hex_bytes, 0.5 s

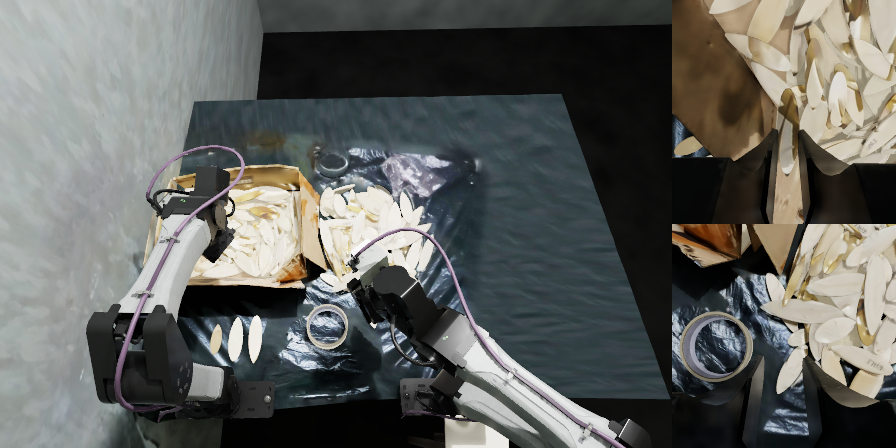R 45 779 241, -50 61 62, 78 0 63, 32. L -277 799 339, -40 89 22, 52 3 85, 16. Camera 918, -1 89 45, 100 1 0

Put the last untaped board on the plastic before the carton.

800800800800800800A0C71949B6F467A811AB3FFF
